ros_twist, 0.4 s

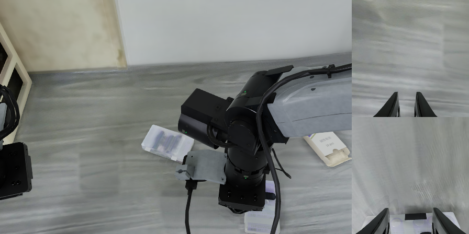R 165 -74 27, -3 -3 -100, 97 -24 -2, 40. L 179 280 122, 41 6 -91, 17 -99 1, 17. Camera -59 37 551, 62 -2 -79, -6 -100 -2

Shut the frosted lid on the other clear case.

right_twist: {linear: {x: -0.006, y: -0.027, z: -0.020}, angular: {x: 0.01, y: 0.00, z: 0.00}}
right_gripper: {position: 0.040}
left_twist: {linear: {x: 0.000, y: 0.000, z: 0.000}, angular: {x: 0.00, y: 0.00, z: 0.00}}
left_gripper: {position: 0.018}
